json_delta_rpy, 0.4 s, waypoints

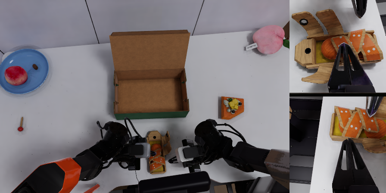R 130 -47 55, -9 79 -61, 100 7 -5, 0. L 161 11 50, -8 -83 -56, -99 11 -2, 0. Camera 74 50 870, 34 -4 -94, -11 -99 0

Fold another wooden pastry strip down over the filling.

{"right": {"position": {"x": 45.1, "y": -27.6, "z": 1.9}, "rotation": {"roll": 3.2, "pitch": -2.7, "yaw": -1.3}}, "left": {"position": {"x": -2.0, "y": 1.7, "z": -4.0}, "rotation": {"roll": 1.5, "pitch": 1.2, "yaw": -0.1}}}
